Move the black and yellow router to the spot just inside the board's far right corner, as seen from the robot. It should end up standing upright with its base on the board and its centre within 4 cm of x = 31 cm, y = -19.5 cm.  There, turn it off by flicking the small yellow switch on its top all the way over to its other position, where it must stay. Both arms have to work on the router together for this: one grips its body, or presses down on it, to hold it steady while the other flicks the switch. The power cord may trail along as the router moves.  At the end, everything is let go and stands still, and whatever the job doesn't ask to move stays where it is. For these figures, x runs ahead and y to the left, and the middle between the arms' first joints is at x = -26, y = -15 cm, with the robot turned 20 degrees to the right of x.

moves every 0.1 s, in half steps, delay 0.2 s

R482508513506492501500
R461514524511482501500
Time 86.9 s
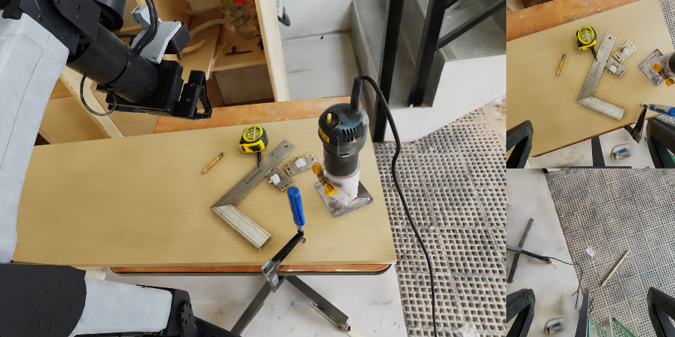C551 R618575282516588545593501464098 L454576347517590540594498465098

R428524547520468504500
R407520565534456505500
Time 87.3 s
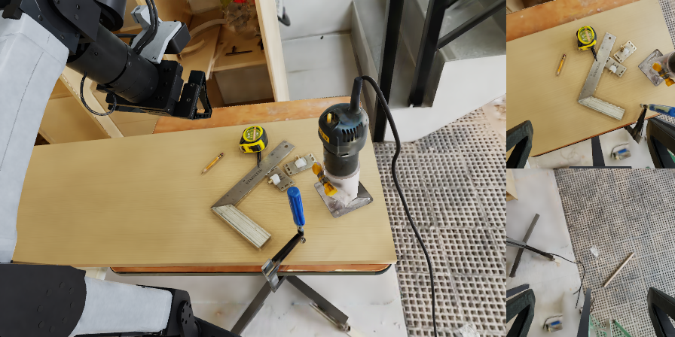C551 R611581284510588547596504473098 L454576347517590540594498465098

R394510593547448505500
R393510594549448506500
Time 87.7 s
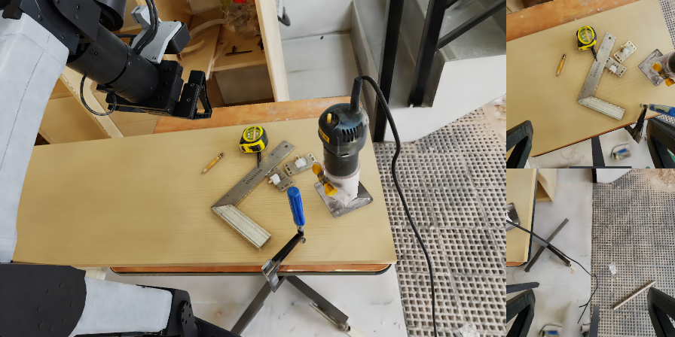C551 R594589294492580559599510500098 L454576347517590540594498465098

R390496592552446508500
R390494592554444509500
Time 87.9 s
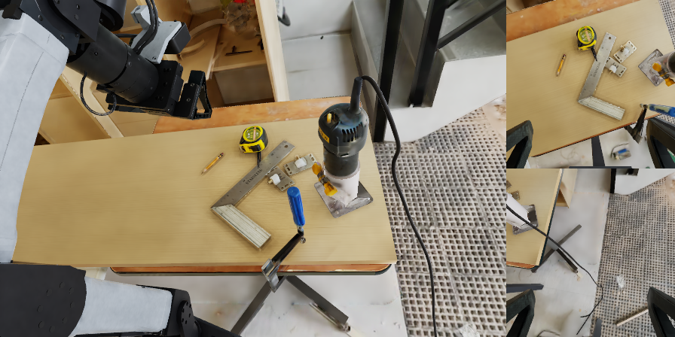C551 R586593299482575564598512514098 L454576347517590540594498465098

R387500593552444510500
R385502589552444510500
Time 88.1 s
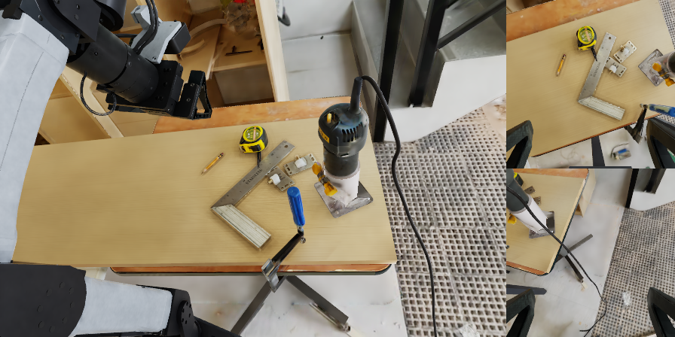C551 R575596306468566568594512532098 L454576347517590540594498465098

R383498589553442511500
R380496585554442509500
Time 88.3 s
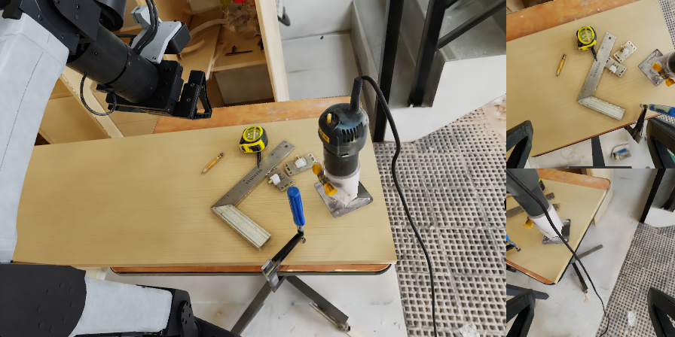C551 R569599311460562568590512541098 L454576347517590540594498465098

R386492570552450513500
R390488551549456515500
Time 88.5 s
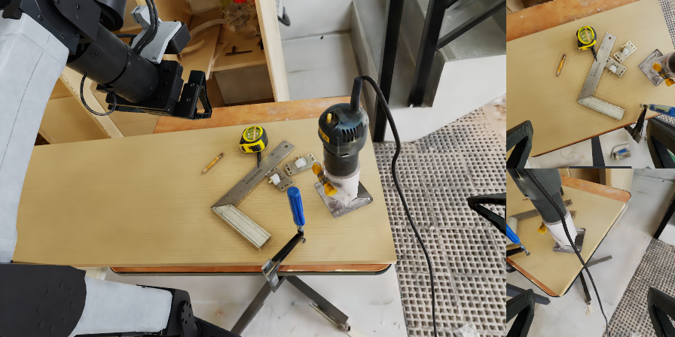C551 R560603317450555567583511554098 L454576347517590540594498465098

R409480532541468516500
R426474523536476518500
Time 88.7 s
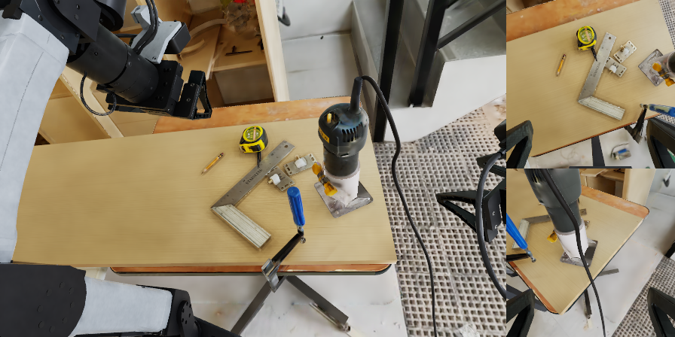C551 R550607323438546564574508567098 L454576347517590540594498465098

R454472513527484513500
R475474509519490511500
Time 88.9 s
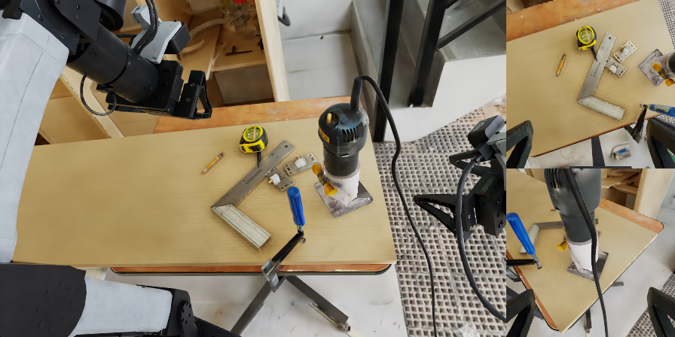C551 R545607324434541563570505571098 L454576347517590540594498465098

R485478506512494507500
R489484503508496507500
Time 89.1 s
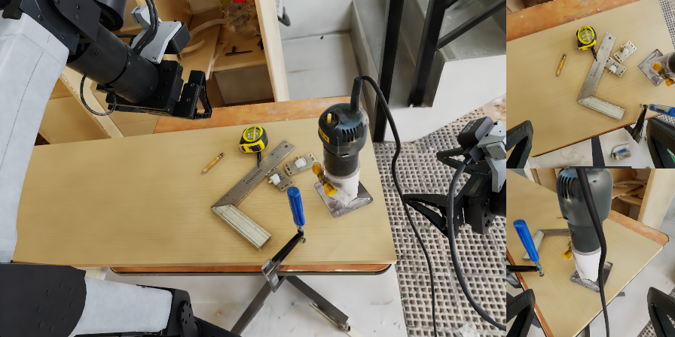C551 R542606325431536563568503573098 L454576347517590540594498465098

R491492500504496505500
R489494499503496504500
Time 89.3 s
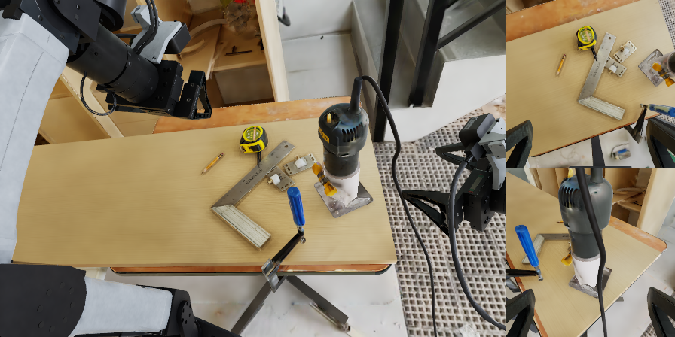C551 R542605326431534564568501573098 L454576347517590540594498465098

R492498498
R494500499
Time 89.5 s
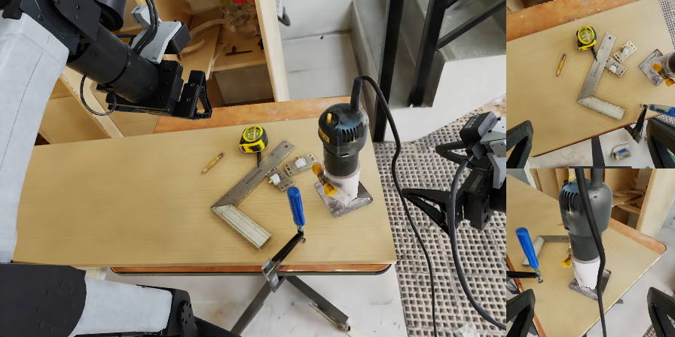C551 R542604326430532564568501574098 L454576347517590540594498465098

R496502498
hold
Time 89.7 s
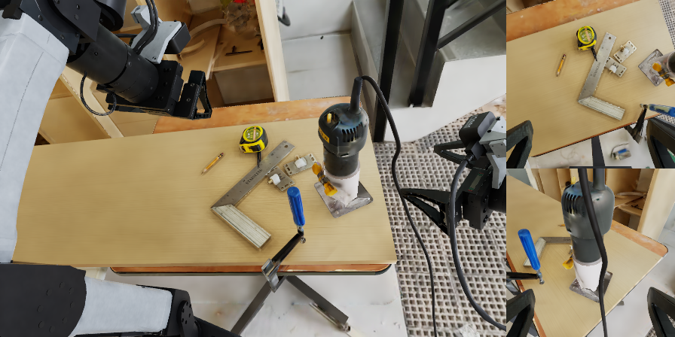C551 R541604326429532563567501574098 L454576347517590540594498465098

hold
hold
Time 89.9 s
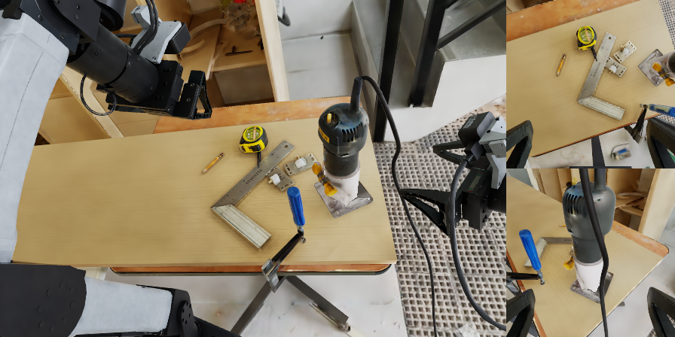C551 R541604326429531563567501575098 L454576347517590540594498465098

hold
R482510515504500505500
R465520531509500512500
R448532545514500517500
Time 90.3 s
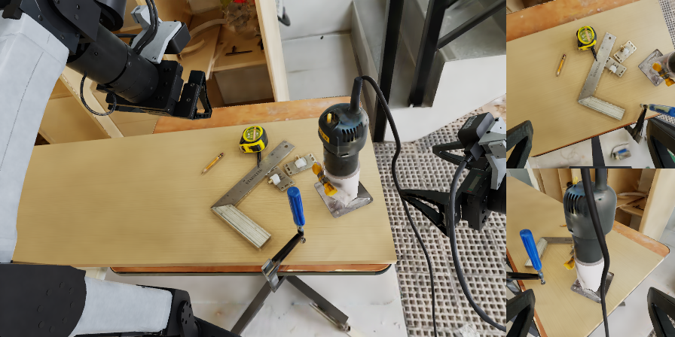C551 R540604326429531563566501575098 L454576347517590540594498465098

R445530554519504520500
R458504555524506518500
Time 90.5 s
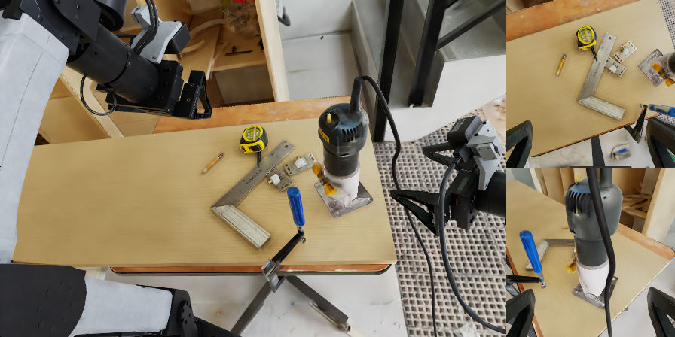C551 R537607328427529561565503576098 L454576347517590540594498465098

R458488559530508521500
R455476569533510523500
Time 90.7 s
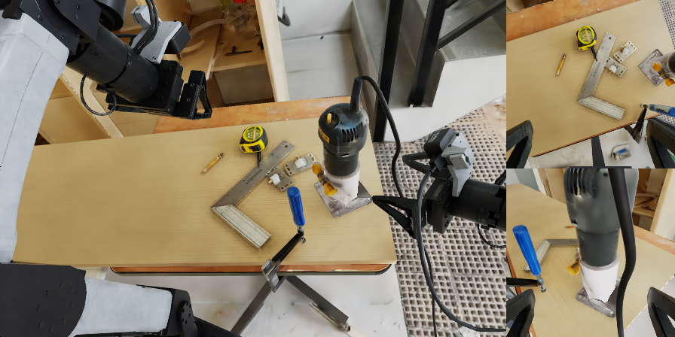C551 R531614330425526560563505577098 L454576347517590540594498465098

R460470565530510521500
R462466561525510516500
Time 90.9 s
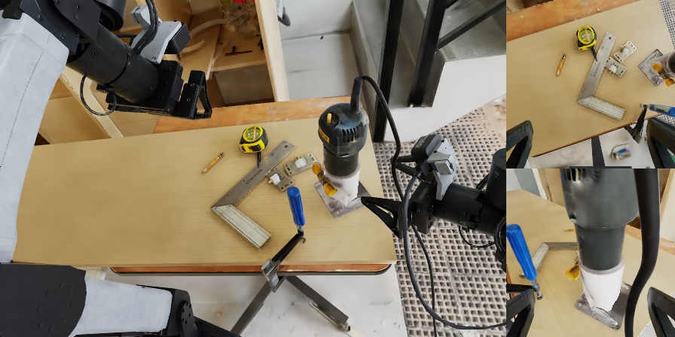C551 R527617333424521561563505577098 L454576347517590540594498465098

R471460557523510513500
R474462556519510511500
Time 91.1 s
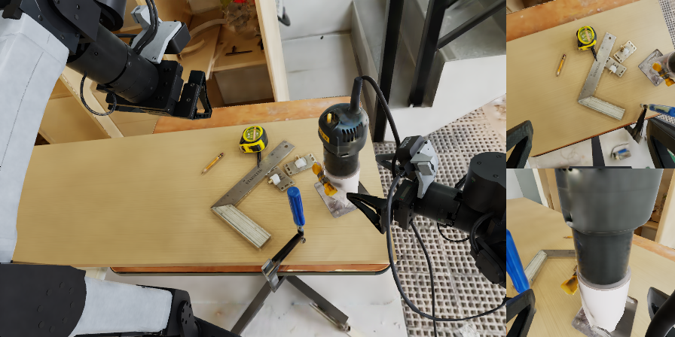C551 R523619337423515562563505578098 L454576347517590540594498465098

R480474544514508508500
R486484538509508505500
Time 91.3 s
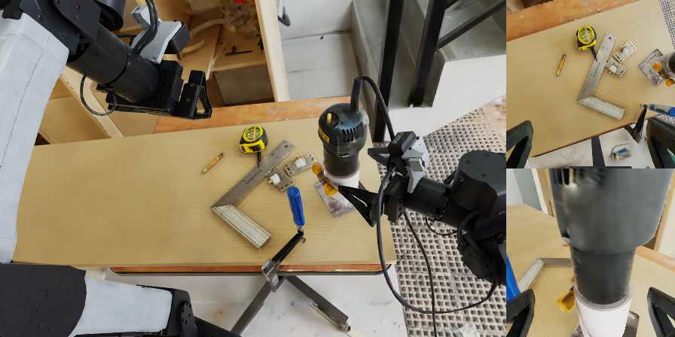C551 R520617340423510563563503577098 L454576347517590540594498465098

R488484534507508504500
R488482534507508504500
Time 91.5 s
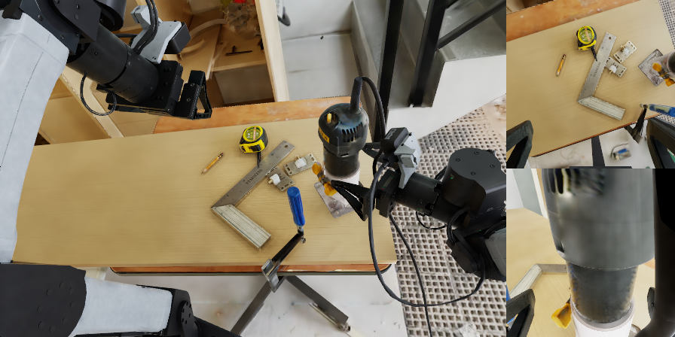C551 R518617342423508563563502577098 L454576347517590540594498465098

R489482533507508504500
R492482532507508504500
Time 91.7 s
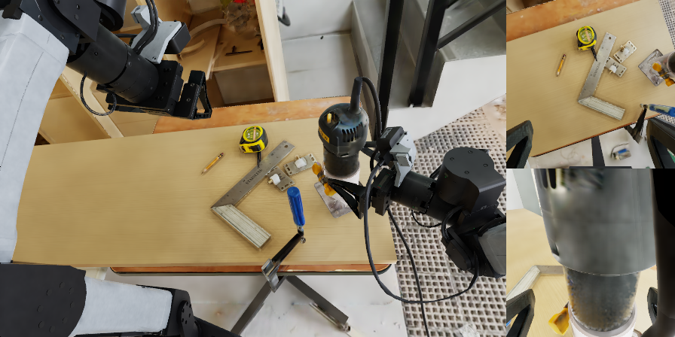C551 R516617344423507563563502578098 L454576347517590540594498465098

R493482533507510504500
R492482532507510504500
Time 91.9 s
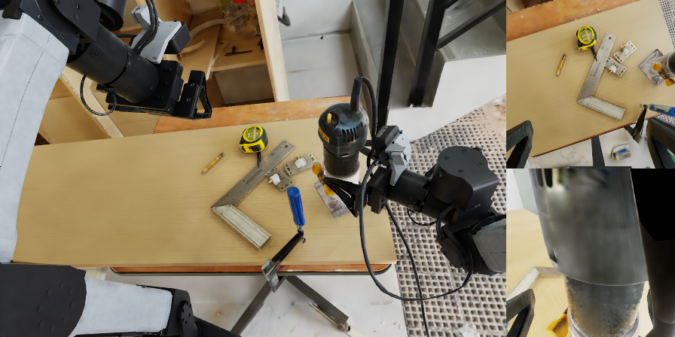C551 R515617345422507563563502578098 L454576347517590540594498465098

R495480529507510504500
R499480527507508504460
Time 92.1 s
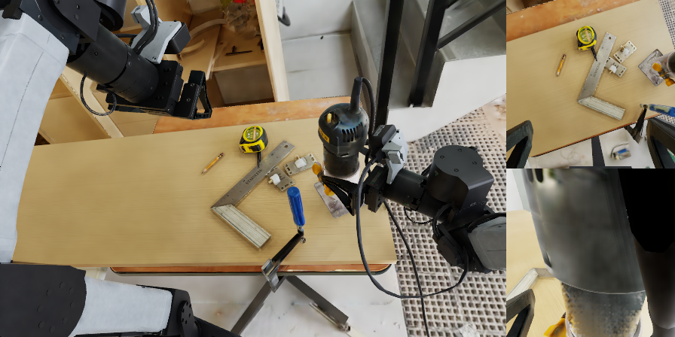C551 R514617346423506563563502577098 L454576347517590540594498465098

R504480523507508504460
R505480521505508503460
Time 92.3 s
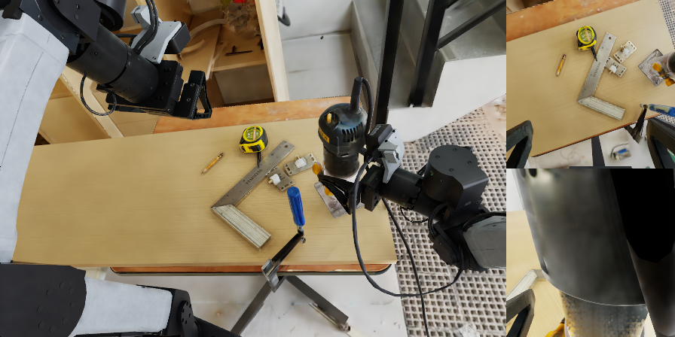C551 R513618346423506563564502577089 L454576347517590540594498465098

R496480511505502503460
R496480511505502503460
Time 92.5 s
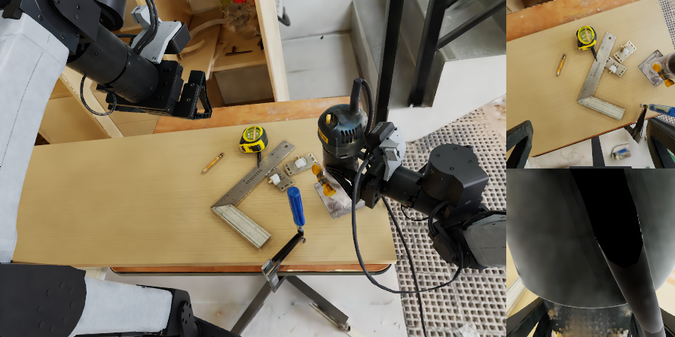C551 R514618348425506565566502576063 L454576347517590540594498465098

R496480511505502503460
R497480510505502503490
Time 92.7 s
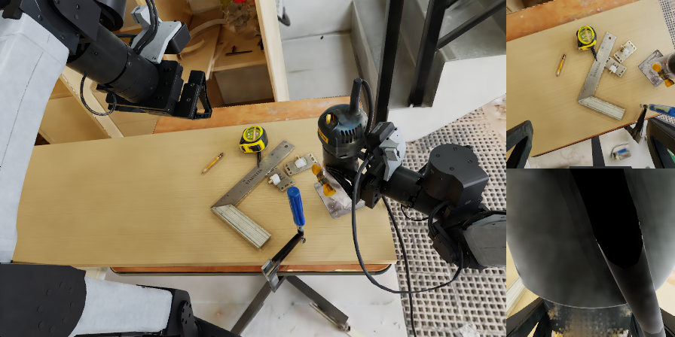C551 R514618348425506565566502576063 L454576347517590540594498465098

R496480507505502503490
R499480506505502503490
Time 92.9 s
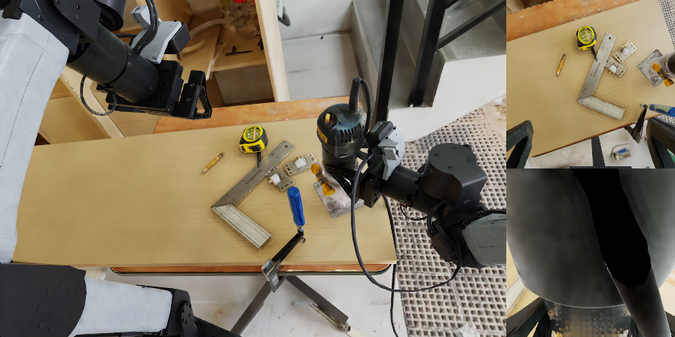C551 R514618348424506565565502576063 L454576347517590540594498465098

R500480504505502503490
R500482504505502503490
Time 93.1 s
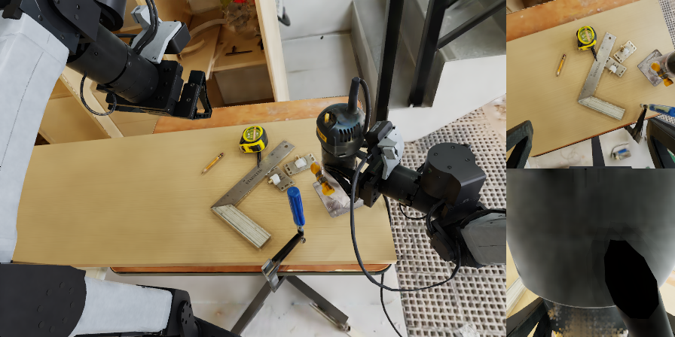C551 R514618349424506565565502576063 L454576347517590540594498465098

R501482503505502503490
R501482503505502503490
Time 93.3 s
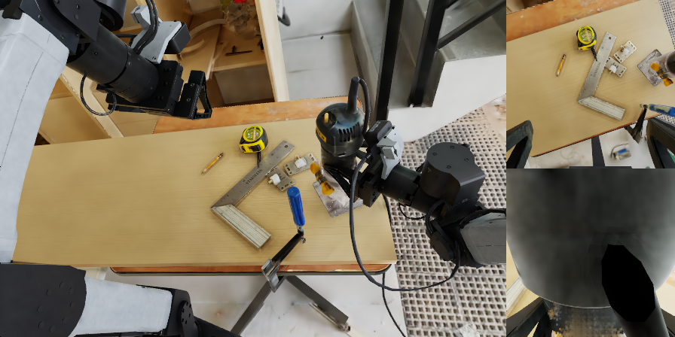C551 R513618349425506565566502575063 L454576347517590540594498465098

R501482503
R502458501509500505490
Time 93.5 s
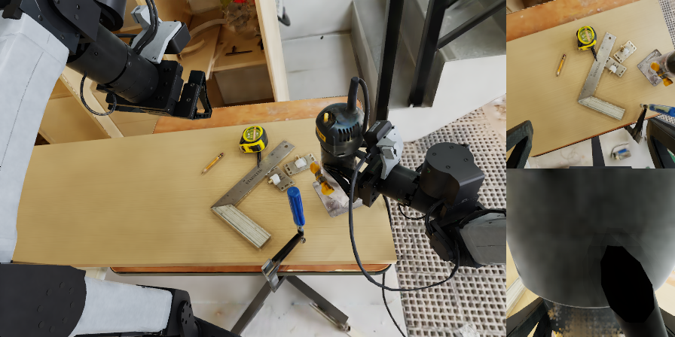C551 R513618349425506566566502575063 L454576347517590540594498465098

R502434501515500506490
R502412501518500508490
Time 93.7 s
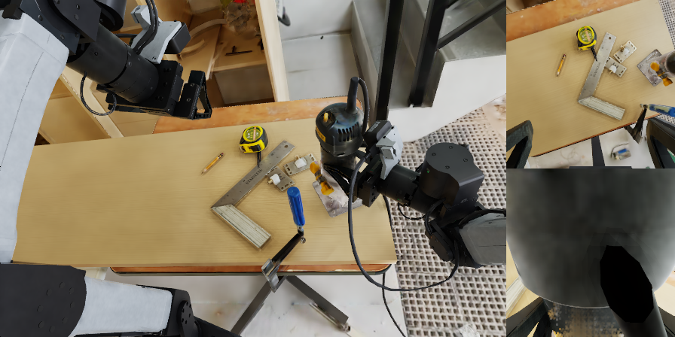C551 R513618349425506566566502575063 L454576347517590540594498465098

R503388499525500509490
R504366497528500511490
R505342496533500514490
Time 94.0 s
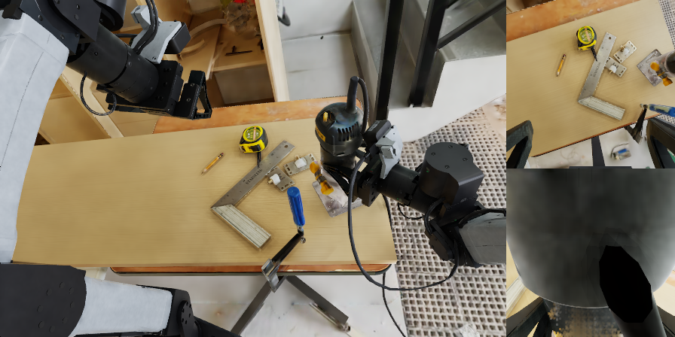C551 R513617349425506566566502575063 L454576347517590540594498465098

R503344495533500514490
R504346493536500513490
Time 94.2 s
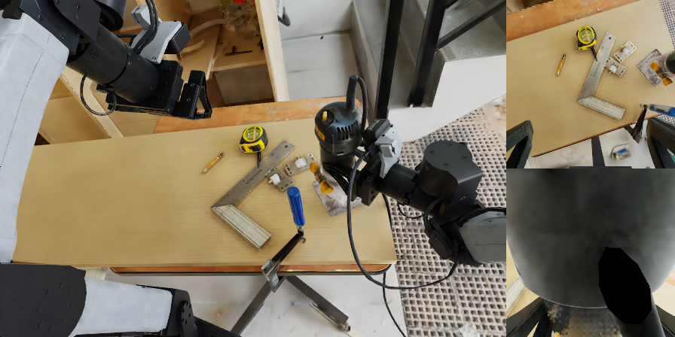C551 R513617349425507566566503575063 L454576347517590540594498465098

R507348492538498514490
R507348492540498515490
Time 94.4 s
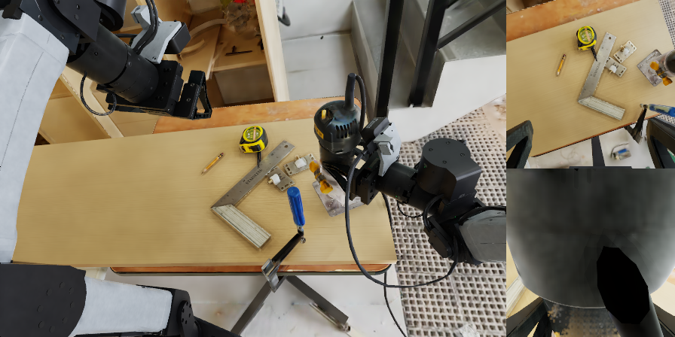C551 R513617350426509567567503574063 L454576347517590540594498465098

R507348492540498515490
R507348492540498515490
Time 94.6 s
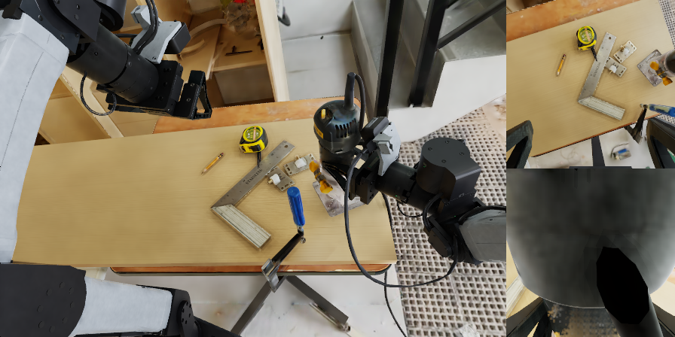C551 R513617350426509567567504574063 L454576347517590540594498465098

R507348492540498515490
R507350492541498516490
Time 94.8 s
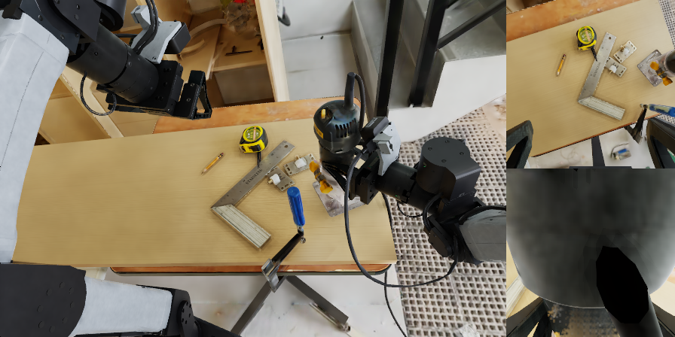C551 R513617350426510567567504574063 L454576347517590540594498465098

R504354493544498515490
R502356492547498514490
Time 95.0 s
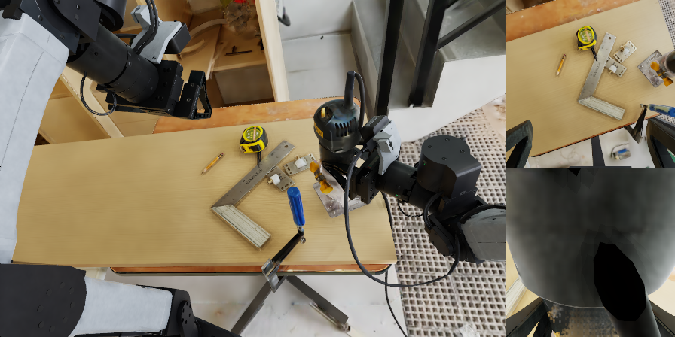C551 R513617349426511566567506574063 L454576347517590540594498465098

R501360494550498514490
R501368494548498513490
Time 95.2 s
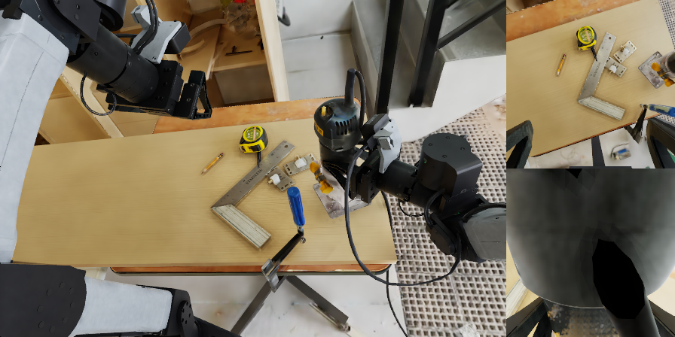C551 R513616349426512566567507574063 L454576347517590540594498465098

R500384496545498513490
R501408498540500511490
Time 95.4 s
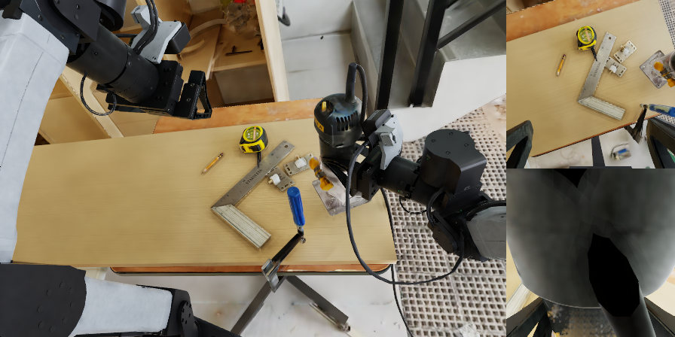C551 R513612349426510566567506574063 L454576347517590540594498465098

R501428503535500510490
R503440504534502509490
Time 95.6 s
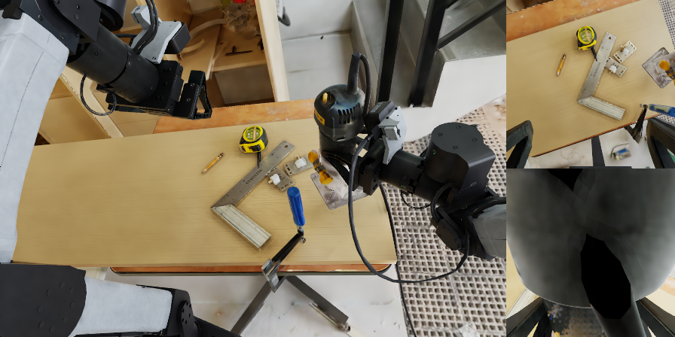C551 R513606348425506565566504575063 L454576347517590540594498465098

R503440504531502510490
R501442503531502510490
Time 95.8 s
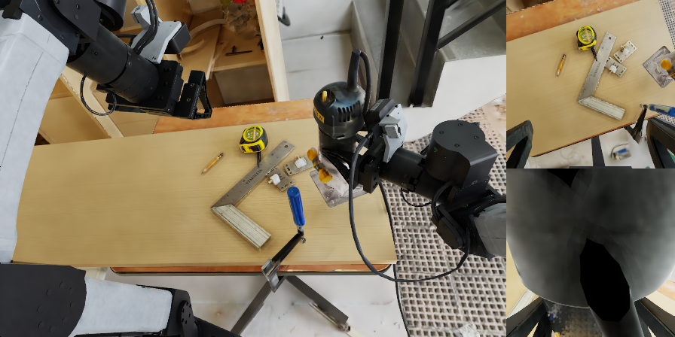C551 R513606348425506565566503575063 L454576347517590540594498465098

R502442501530502512490
R510446524531500510490 L512502507505504496500
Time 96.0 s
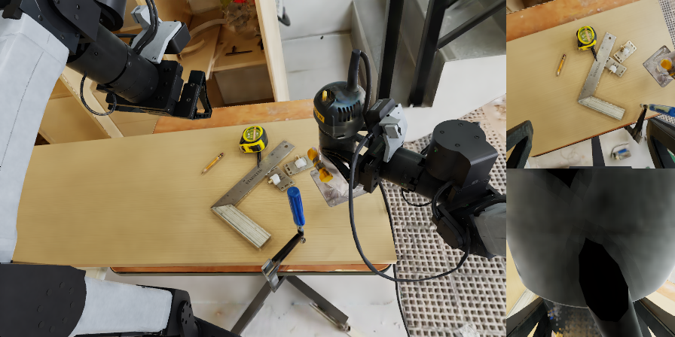C551 R513606348425506565566502575063 L454576347517590540594498465098

R517450544529500509490 L522504514509510491500
R526454569529498509490 L537508525515516485491
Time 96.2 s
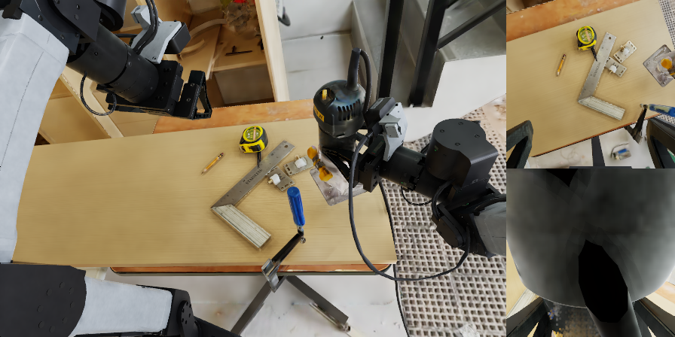C551 R513605349424505565566502576063 L454576347517590541594498465098

R534470583526498507490 L550504530521522482491
R534490576520498504490 L554498530524522481495
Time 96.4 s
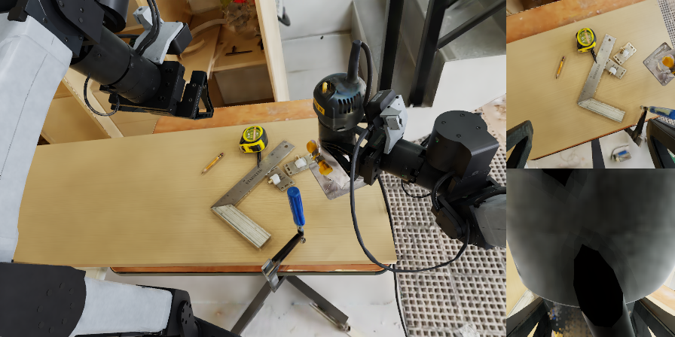C551 R513602352423503564564501577063 L455578348519589541593497464097

R528508574514496503490 L560494533528524479493
R520520572511494501490 L560492535529526477494
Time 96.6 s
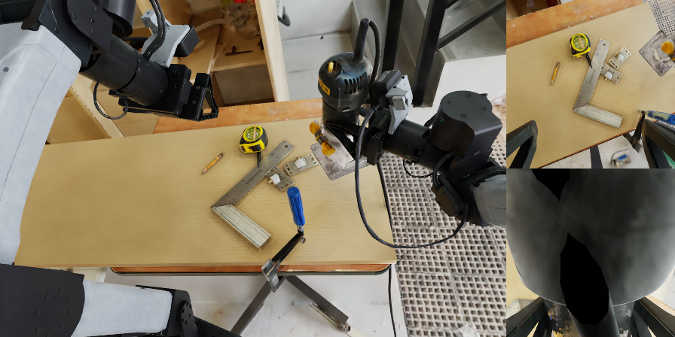C551 R518598362424498565565498576063 L459580350525586544591494459091

R509520567509492500490 L556492535528524479500
R505516566509492500490 L559488537529526477493
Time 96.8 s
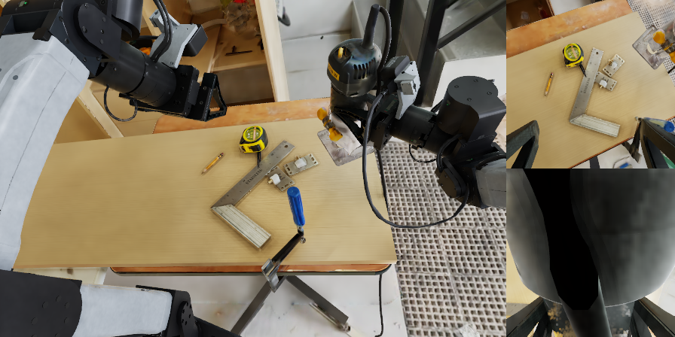C551 R521599367424498565565497576063 L462581352529584546589493456086

R503510570511492501490 L564488537529526477493
R500502566512492502490 L560486533529526477500
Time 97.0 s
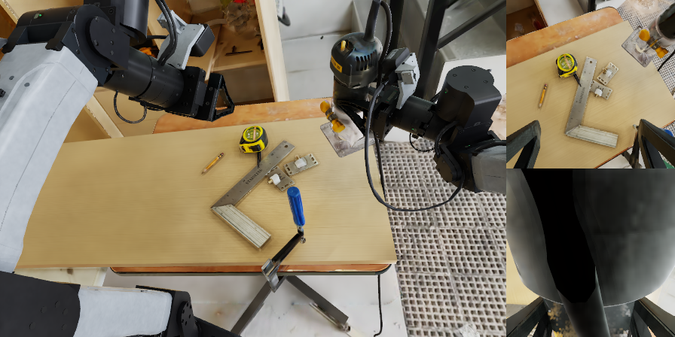C551 R522601373424499565565498576063 L465582355535580548587491451084

R501506569512492502490 L563486535531528476494
R508514573511494501490 L567484539534530475494
